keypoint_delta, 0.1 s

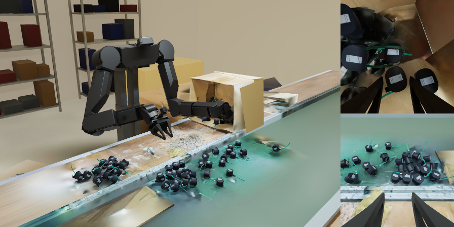R -13 574 1257, 56 53 -63, -74 -1 -67, 41. L 393 661 1641, 56 76 33, 51 -1 -86, 40. Camera 700, 0 34 94, 100 0 0

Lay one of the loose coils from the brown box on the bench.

R500500500503500503497500497 L501500501498498504503498497
